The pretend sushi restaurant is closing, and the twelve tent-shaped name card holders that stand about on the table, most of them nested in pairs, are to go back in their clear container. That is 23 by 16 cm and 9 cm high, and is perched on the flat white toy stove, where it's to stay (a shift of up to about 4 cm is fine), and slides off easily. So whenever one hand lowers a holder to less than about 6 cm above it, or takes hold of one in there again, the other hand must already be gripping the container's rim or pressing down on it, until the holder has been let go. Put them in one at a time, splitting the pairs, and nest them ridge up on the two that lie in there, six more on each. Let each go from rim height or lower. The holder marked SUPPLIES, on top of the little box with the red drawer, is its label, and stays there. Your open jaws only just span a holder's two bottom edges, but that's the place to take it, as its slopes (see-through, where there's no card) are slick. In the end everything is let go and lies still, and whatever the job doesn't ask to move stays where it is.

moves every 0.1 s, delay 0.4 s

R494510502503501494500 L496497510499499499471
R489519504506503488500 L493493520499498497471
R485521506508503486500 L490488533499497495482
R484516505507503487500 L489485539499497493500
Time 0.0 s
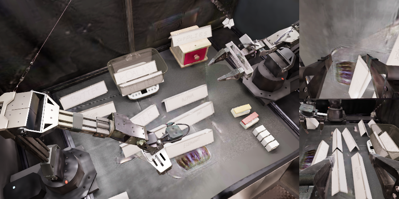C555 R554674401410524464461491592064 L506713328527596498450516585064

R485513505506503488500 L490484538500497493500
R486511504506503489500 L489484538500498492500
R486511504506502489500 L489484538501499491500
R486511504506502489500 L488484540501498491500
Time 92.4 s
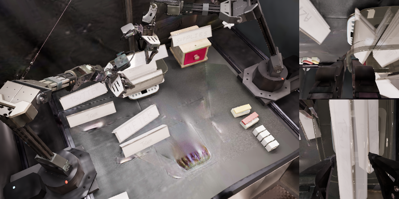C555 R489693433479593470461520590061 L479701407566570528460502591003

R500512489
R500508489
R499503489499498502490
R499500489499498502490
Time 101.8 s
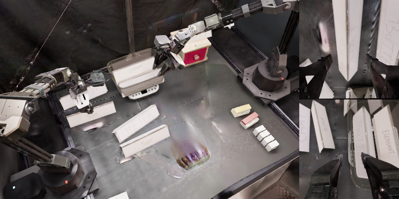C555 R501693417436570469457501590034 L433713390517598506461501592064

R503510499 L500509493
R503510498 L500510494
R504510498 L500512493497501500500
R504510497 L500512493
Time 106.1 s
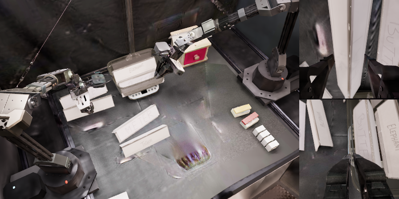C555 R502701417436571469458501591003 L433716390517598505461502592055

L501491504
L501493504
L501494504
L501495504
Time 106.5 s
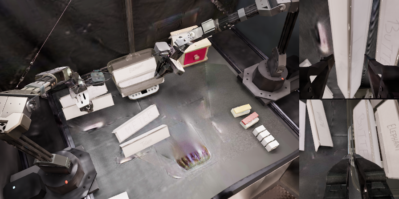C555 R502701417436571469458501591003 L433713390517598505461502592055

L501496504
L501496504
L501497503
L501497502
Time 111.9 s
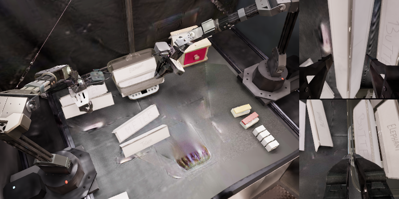C555 R502701417436571469458501591003 L432710390517599502461504592062

L529478539507500501490
L534485535507500501490
L524487525506500501490
L526488525506500501490
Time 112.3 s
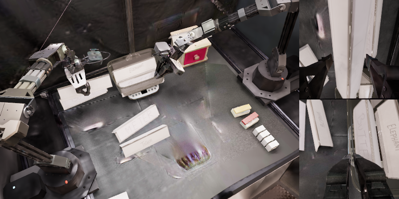C555 R502701417436571469458501591003 L434691401514599508459499591062

L530488528506499501490
L536489531507500501490
L527488524506501500490
L528488524506500500490
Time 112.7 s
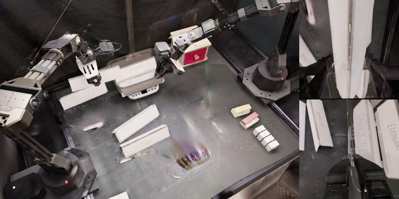C555 R502701417436571469458501591003 L442690408513599510459496591062

L530489527507499500490
L538489529507500500490
L530488522506500499490
L529488523506500499490
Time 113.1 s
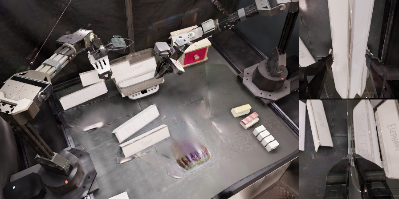C555 R502701417436571469458501591003 L451690415511599513459493591062

L531488527506499499490
L537488529506500499490
L530486521505500499490
L527493521505500499490
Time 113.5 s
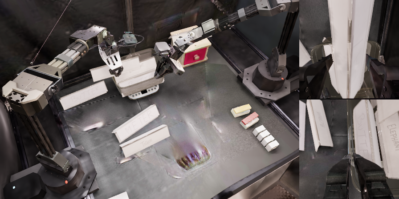C555 R502701417436571469458501591003 L461691422509598516458490590062

L528500524505500499490
L531505527505500498490
L525509521504500498490
L516509516505500498490
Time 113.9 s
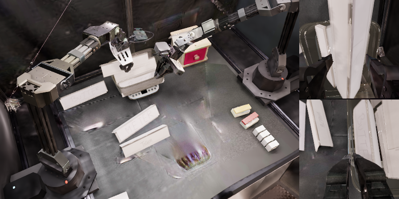C555 R502701417436571469458501591003 L469692428509598517458488590062

L510507513505500498490
L508505511505500498490
L506503508504499498490
L504501506503499498490
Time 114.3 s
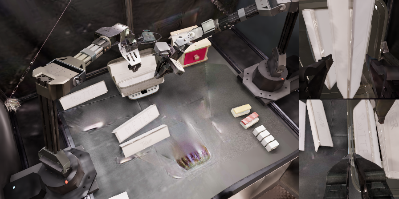C555 R502701417436571469458501591003 L476701434508598517459488590061

L504500505
L503499504
L502499504
L502498503
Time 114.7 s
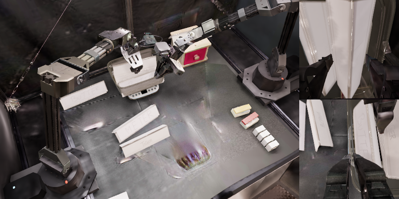C555 R502701417436571469458501591003 L477705436509598519458486590061

L502499503
L502497504
L502494504
L503493503
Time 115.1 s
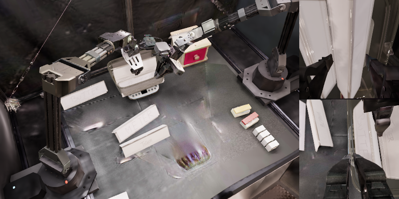C555 R502701417436571469458501591003 L478708437509598519458487590061

L502492503
L503491503
L503491503
L503491503
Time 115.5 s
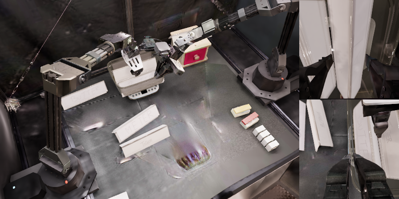C555 R502701417436571469458501591003 L477710437509598519458487590060

L502491503
L502491503
L502492502
L502492502
L502492502
L502494501
L501495501
L501497501
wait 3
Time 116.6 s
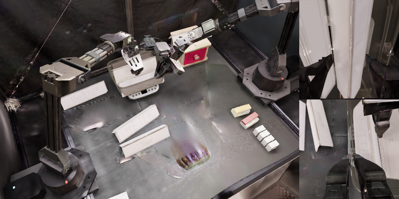C555 R502701417436571469458501591003 L478708437510597520458486589060

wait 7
L500501500500500500514
L500501500500500501506
L500501500500500501505
hold
hold
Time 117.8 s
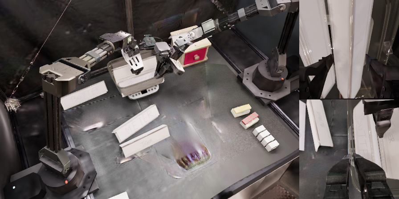C555 R502701417436571469458501591003 L478708437510597521458485589060

hold
hold
hold
L498489497
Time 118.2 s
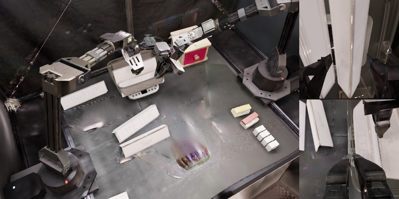C555 R502701417436571469458501591003 L478708437509597521458485589064

L496478495
L490460490
L485448486
L472449481500500499500
L461457476498500498500
L463478468496499499500
L472496461496498500500
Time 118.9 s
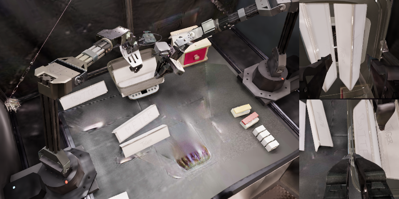C555 R502701417436571469458501591003 L476699435509598520458485589064

L484505458496499500500
L497511457496500499500
L505516457495500499500
L510519456495500500500
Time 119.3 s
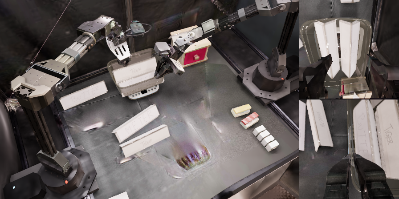C555 R502701417436571469458501591003 L465683425511597520456486589064

L507516469496500500500
L508517471496500500500
L509520467495499500500
L513521461495499500500
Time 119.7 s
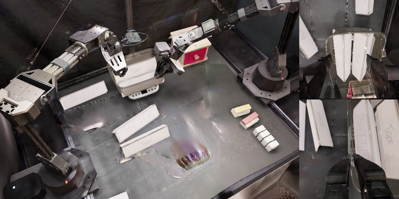C555 R502701417436571469458501591003 L466684411513598518456489589064

L510518471496500501500
L510518472496500501500
L510521468496499501500
L514523462495500501500
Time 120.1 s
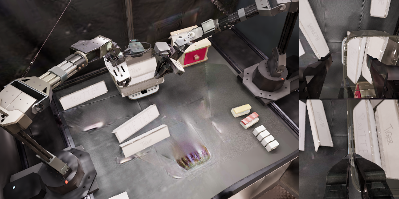C555 R502701417436571469458501591003 L469687402514598517455491589064

L509519472496501501500
L508520472496500501500
L509522469496499501500
L514524462495499501500
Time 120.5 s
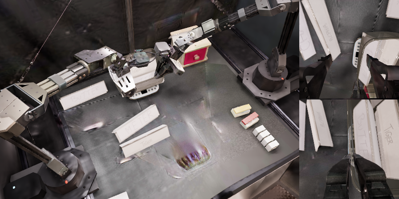C555 R502701417436571469458501591003 L475690390515598514454494588064

L509520472496500502500
L508521473496500502500
L508524470496499502500
L512526463496500502500
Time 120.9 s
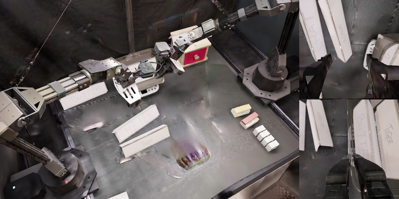C555 R502701417436571469458501591003 L479693382517598513453496588064

L507522473497501502500
L505524477497501502500
L503526479497499502500
L504528477497500503500
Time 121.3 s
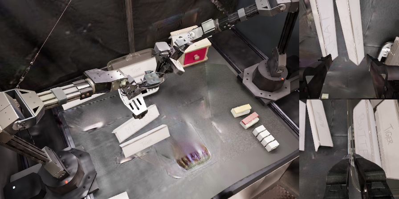C555 R502701417436571469458501591003 L485697372518598510452499588064

L503527479497500504500
L501525483497500504500
L497525488497500504500
L495525491497501504500
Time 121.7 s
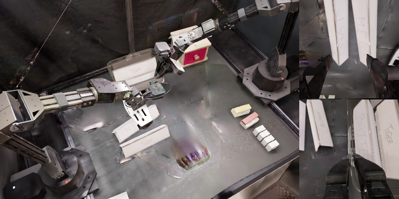C555 R502701417436571469458501591003 L490702364520598509452501588064

L494524494498500505500
L493523494498500505500
L493523493498500505500
L493522494498500504500
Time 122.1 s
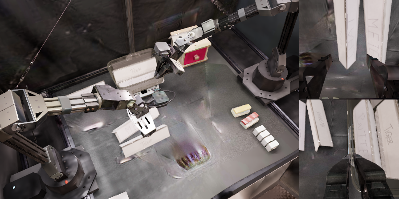C555 R502701417436571469458501591003 L492705360520598509452502588064

L493522494498500504500
L493519495498500504500
L492517496498501505500
L491516497498500505500
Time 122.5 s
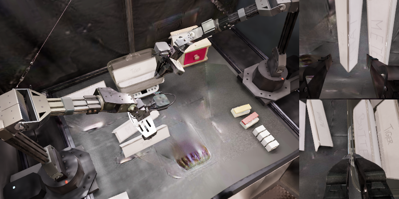C555 R502701417436571469458501591003 L493708359520598509452502588064

L491515497498500505500
L491515496498500505500
L491515496498501505500
L494511497498500503500
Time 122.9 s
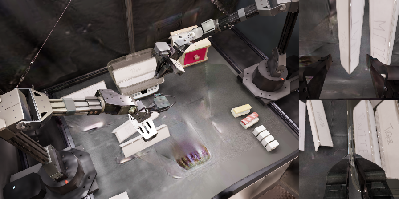C555 R502701417436571469458501591003 L493709358520598509452502588064

L496507499
L498503500
hold
hold
hold
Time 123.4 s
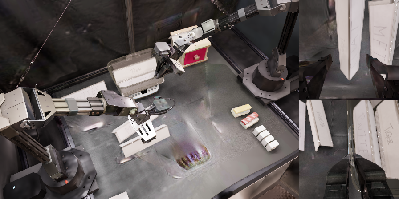C555 R502701417436571469458501591003 L491712358517598507452502588064

L499510500
L499519500
L499525500500501500500
L500523501
L500520501
L500516501
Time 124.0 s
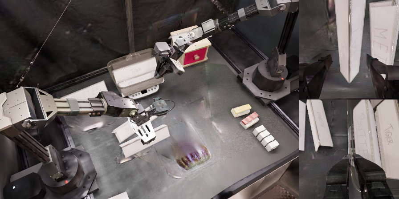C555 R502701417436571469458501591003 L491715357516598507452502588064

L500513501
L499507501
L499506501
L499506501
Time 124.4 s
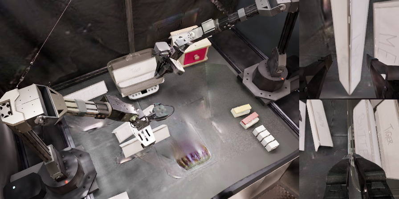C555 R502701417436571469458501591003 L491723357516598507452502588064

L499508500
L499507500
L499507500
L500505501
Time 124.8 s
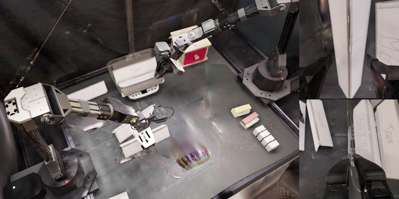C555 R502701417436571469458501591003 L491726357516598507453502588064

L499503500
L499502500
hold
L498502500
